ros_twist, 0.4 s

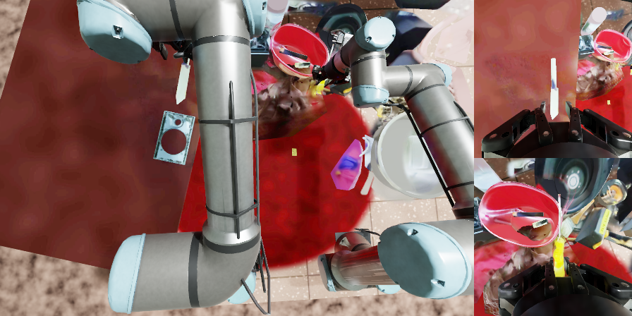R 693 -110 150, 7 -4 -100, -32 -95 1, 27. L 678 383 391, -1 1 -100, -22 -98 -1, 50. Camera 373 246 896, 6 -2 -100, -5 -100 1

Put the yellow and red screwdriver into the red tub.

right_twist: {linear: {x: 0.089, y: 0.022, z: 0.050}, angular: {x: -0.10, y: 0.10, z: 0.45}}
right_gripper: {position: 0.000}
left_twist: {linear: {x: 0.000, y: 0.000, z: 0.000}, angular: {x: 0.00, y: 0.00, z: 0.00}}
left_gripper: {position: 0.050}
